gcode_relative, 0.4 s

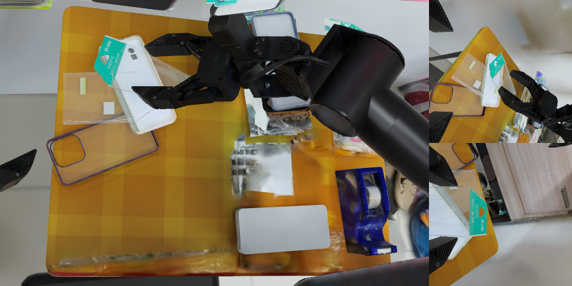R 441 62 66, 16 76 -63, 94 -32 -14, 72. L 344 247 139, 45 -64 -62, -82 -57 0, 103. Camera 154 194 903, 19 -27 -94, -6 -96 27

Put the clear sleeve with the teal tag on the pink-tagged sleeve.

T1 G91 G1 X1.3 Y-0.6 Z2.8 A-0.1 B-0.1 C0.0 S69.9
